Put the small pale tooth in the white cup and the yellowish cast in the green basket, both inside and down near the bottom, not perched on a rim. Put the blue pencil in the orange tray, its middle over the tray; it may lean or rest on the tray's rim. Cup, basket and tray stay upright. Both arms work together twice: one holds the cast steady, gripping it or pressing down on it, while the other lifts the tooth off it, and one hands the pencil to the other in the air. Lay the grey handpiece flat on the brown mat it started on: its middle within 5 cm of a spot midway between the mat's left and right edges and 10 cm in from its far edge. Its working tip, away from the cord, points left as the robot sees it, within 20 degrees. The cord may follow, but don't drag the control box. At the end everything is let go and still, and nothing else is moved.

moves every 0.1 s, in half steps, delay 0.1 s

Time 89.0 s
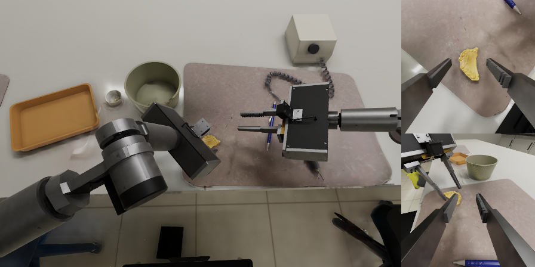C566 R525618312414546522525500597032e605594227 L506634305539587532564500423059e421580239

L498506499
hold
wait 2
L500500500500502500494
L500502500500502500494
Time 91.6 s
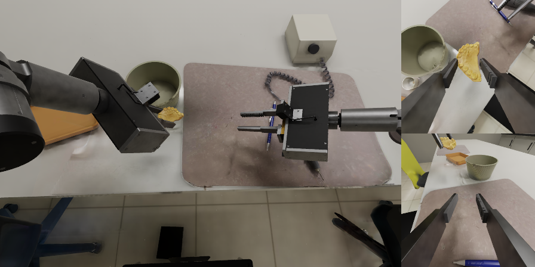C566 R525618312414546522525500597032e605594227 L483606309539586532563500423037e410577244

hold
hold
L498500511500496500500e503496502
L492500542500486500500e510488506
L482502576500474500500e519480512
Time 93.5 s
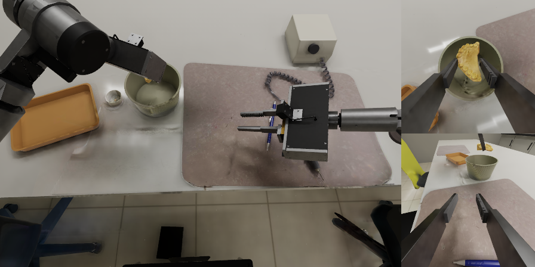C566 R525618312414546522525500597032e605594227 L470612345519587545592500460037e421564250

L502526501
L501528498
L501522498
L500522500
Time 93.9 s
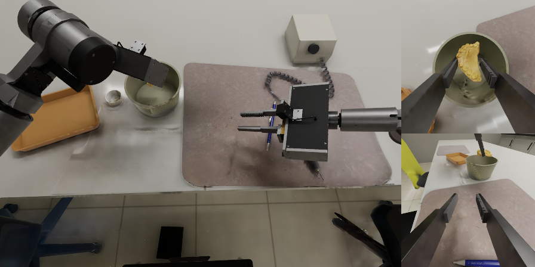C566 R525618312414546522525500597032e605594227 L470617345520587545592500460037e421565250

L502526501
L502528501
L502528501
L501528498
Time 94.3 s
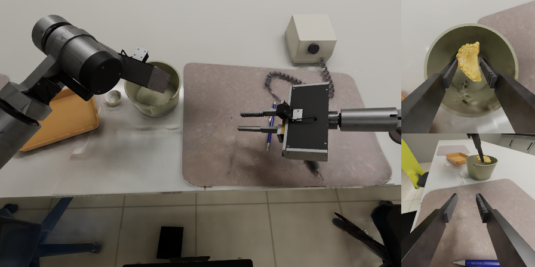C566 R525618312414546522525500597032e605594227 L470623345520587545592500460037e422566249

L501522498
L500524500
L502528501
L500528500
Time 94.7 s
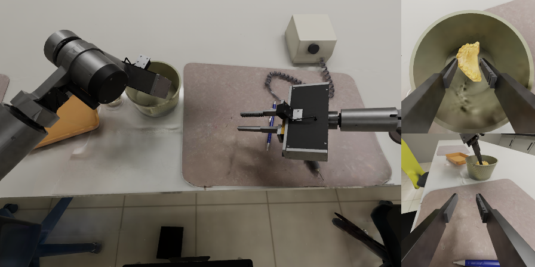C566 R525618312414546522525500597032e605594227 L470628345519587545592500460037e422568248

L500516500
L500514500
L500516500
L500518500
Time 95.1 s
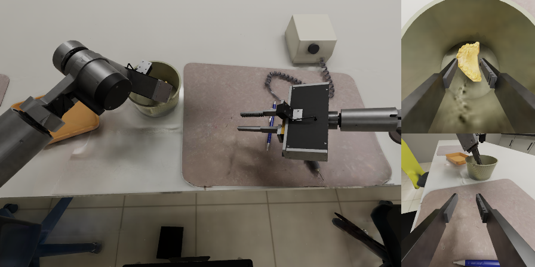C566 R525618312414546522525500597032e605594227 L470632345519587545592500460037e422568248

L500518500
L500510500500500500514
L500502500500500500513
L500500500500500500506
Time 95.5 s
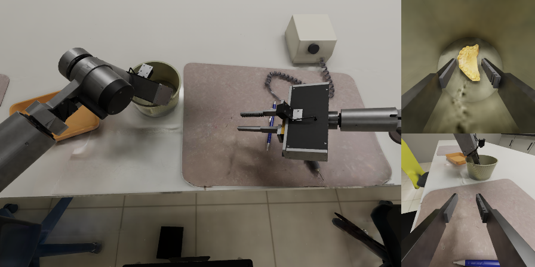C566 R525618312414546522525500597032e605594227 L470635345519587545592500460046e422568247

hold
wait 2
L500478500
L500458500
L498440496
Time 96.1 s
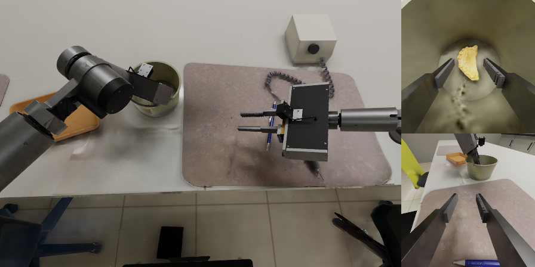C566 R525618312414546522525500597032e605594227 L471632345520587546592500460049e422568248

L497426493
L497424493
L495426492
L497442493
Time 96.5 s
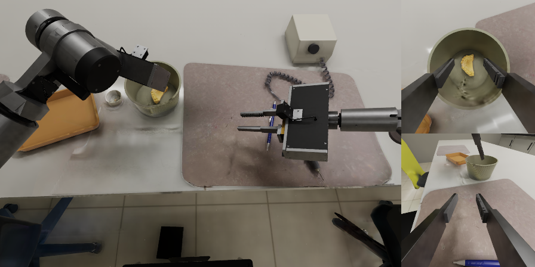C566 R525618312414546522525500597032e605594227 L471617344520587546592500460049e422566249

L499458494
L499478497
hold
hold
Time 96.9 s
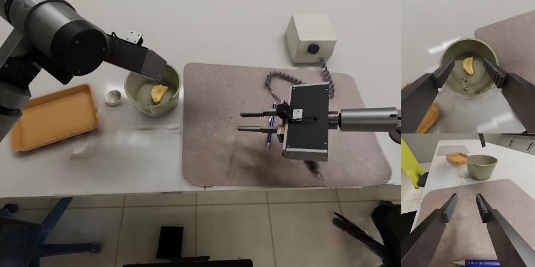C566 R525618312414546522525500597032e605594227 L470609343520587546592501460049e422564250

hold
R500482500
R500462500
R502460501
R500462500
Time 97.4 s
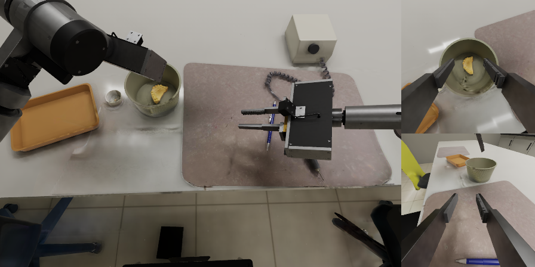C566 R525613312414546523526501597032e605594228 L470609343520587546592501460049e422564250

R500480500
R500494500
hold
hold
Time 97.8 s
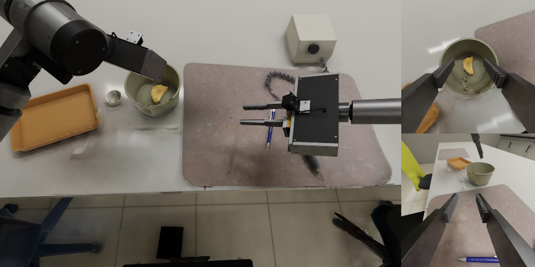C566 R525609312414546523526500597032e606593229 L470609343520587546592500460049e422564250

R499502502e498498503
R496508500497500498500e493500503
R489514498494502494500e486502503
R485522498494504491500e481506500
R481528497494506491500e475508498
R478530498492508490500e470510495
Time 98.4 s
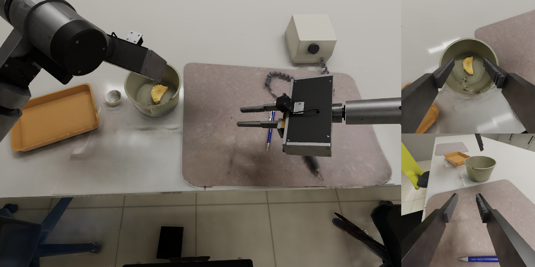C566 R523613312417551523529503596032e603593229 L470609343520587546592500460049e422564250

R477534499490512486500e464510496
R477534502490514486500e460510496
R480534502490516486500e457510494
R482534505491520485500e452510493
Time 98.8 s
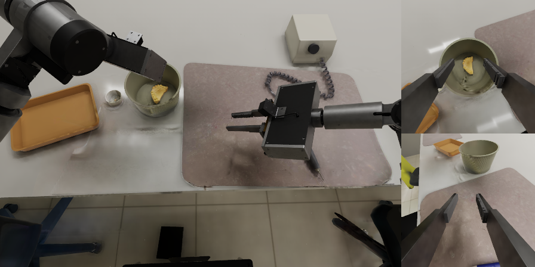C566 R519620313425561527538507592032e595595228 L470609343520587546592500460049e422564250

R485532509491522485500e449510491
R491530511489526484500e444508491
R497526512491530485500e444506488
R503522514493534486500e444506483
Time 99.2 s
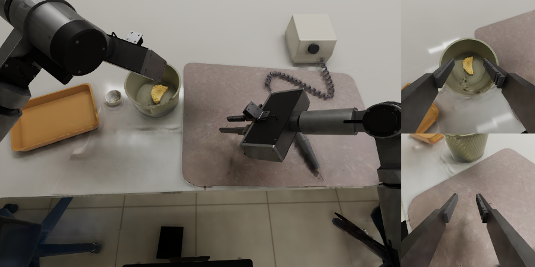C566 R517627315439571534556508582032e584597226 L470609343520587546592500460049e422564250

R507516514491536487500e443504482
R516512515493538488500e440502483
R522506514495542490500e442500480
R529504511494544491500e443498478
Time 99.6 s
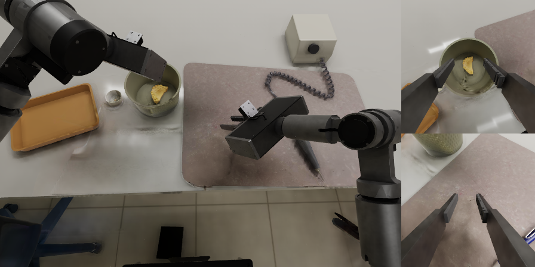C566 R520630318457578545578507562032e572598222 L470609343520587546592500460049e422564250

R533500507494544494500e445494479
R540498504494544494500e446494477
R543496499496544495500e447492478
R548494495499544494500e451492476
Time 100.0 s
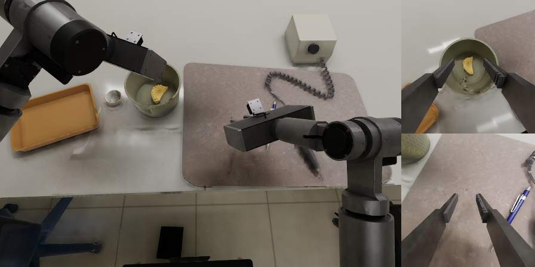C566 R528630320479582553595505531032e560597218 L470609343520587546592500460049e422564250

R547492490498542496500e455490478
R549494486498540496500e458488480
R546494484498536496500e462488481
R542494482497532498500e468488484
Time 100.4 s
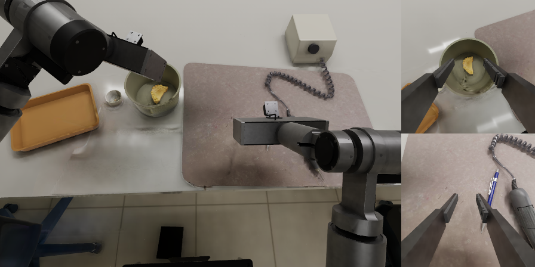C566 R539628317499583556600502500032e551595213 L470609343520587546592500460049e422564250

R538494481498530499500e472490484
R535494482499526497500e476492485
R527496484499520497500e481492488
R516498489500514500500e487494491
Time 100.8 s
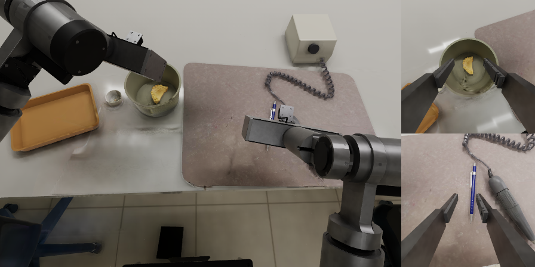C566 R547627314511584554598501478032e545593210 L470609343520587546592500460049e422564250

R509498494500506500500e492496495
Re497498498
hold
hold
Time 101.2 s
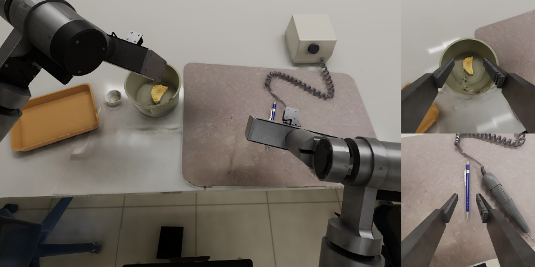C566 R549627312514584553596501473032e543593208 L470609343520587546592500460049e422564250

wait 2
R501518498e503504492
R500550493500502500500e507512478
R501556491e508512477
R500528496e505506489
R499508497
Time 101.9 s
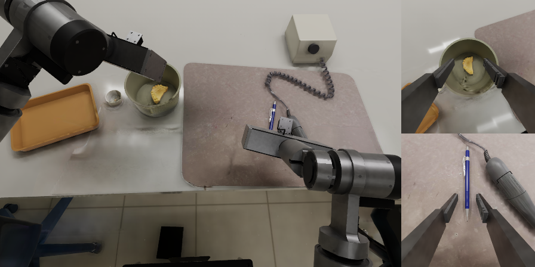C566 R548635310514584552596501473032e544594205 L470609343520587546592500460049e422564250

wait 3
R499502502
R500506500
R500506500
R500506500
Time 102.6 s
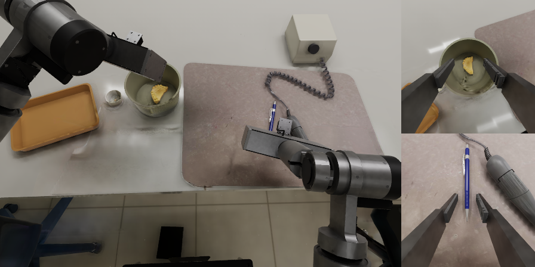C566 R548636311514584552596501473032e544594204 L470609343520587546592500460049e422564250

R500506500
R500506500
R500508500
R500506500
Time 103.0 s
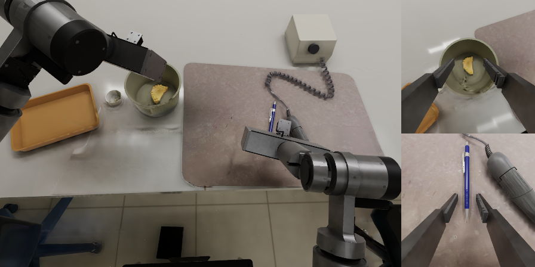C566 R548637311514584552596501473032e545594204 L470609343520587546592500460049e422564250

R500500500
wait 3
R500500500500500500494
R500500500500500500494
R500500500500500500488
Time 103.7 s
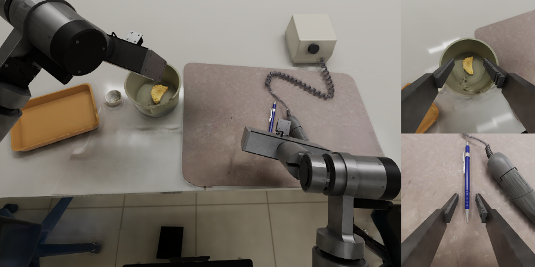C566 R548637311514584553596501473029e545595204 L470609343520587546592500460049e422564250

R500500500500500500488
R500500500500500500488
R500500500500500500490
R500500500500500500491
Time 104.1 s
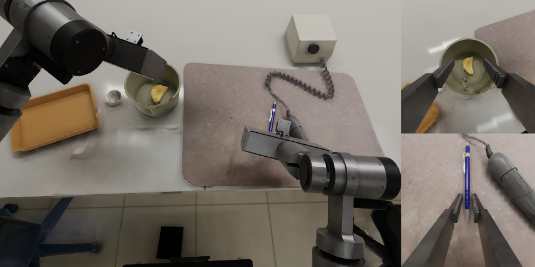C566 R548637311514584553596501473014e545595204 L470609343520587546592500460049e422564250

R500500500500500500493
R500500500500500500495
R500500500500500500495
R500500500500500500495
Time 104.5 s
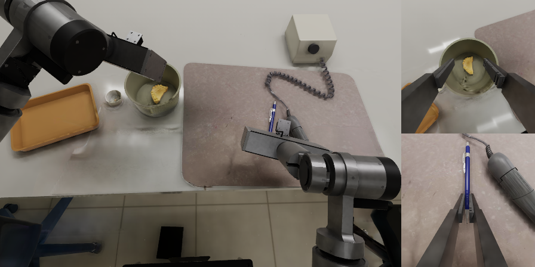C566 R548637311514584553596501473007e545594204 L470609343520587546592500460049e422564250

R500500500500500500495
R500478500500500500504
R500458500
R502456501
R500456500
R500476500
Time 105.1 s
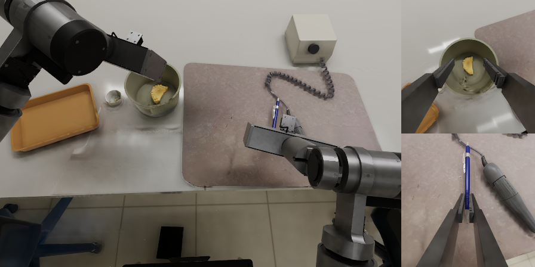C566 R549631310515584552596500473007e544593206 L470609343520587546592500460049e422564250

R499494502
hold
hold
R497500501500498500500e502500501
R489500502497492501500e503500507
